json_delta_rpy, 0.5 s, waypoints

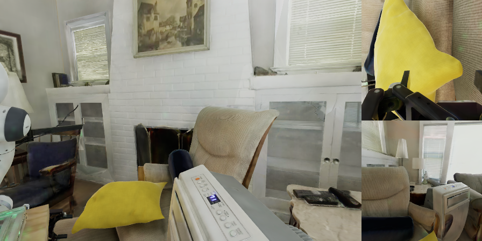R 187 489 -62, 95 -5 -31, -31 1 -95, 87. Camera 204 -437 532, 52 84 -14, 85 -53 -1

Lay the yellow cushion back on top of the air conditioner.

{"arm": {"position": {"x": 60.4, "y": 2.9, "z": -3.3}, "rotation": {"roll": -0.1, "pitch": -4.6, "yaw": 0.2}, "grip": 1.00}}
